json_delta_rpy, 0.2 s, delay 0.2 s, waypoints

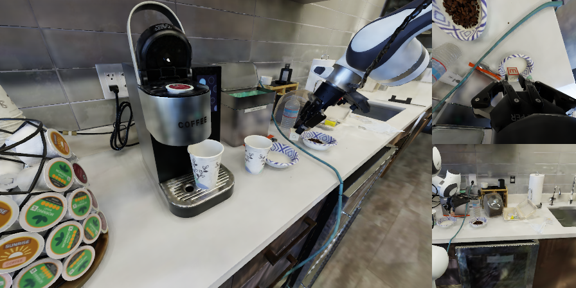R 638 57 129, 29 28 -92, -71 70 -2, 36. Camera 333 618 379, 72 -49 -50, -55 -84 3

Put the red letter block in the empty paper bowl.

{"arm": {"position": {"x": 44.8, "y": 60.3, "z": -31.0}, "rotation": {"roll": 0.8, "pitch": 0.3, "yaw": -2.9}, "grip": 0.00}}
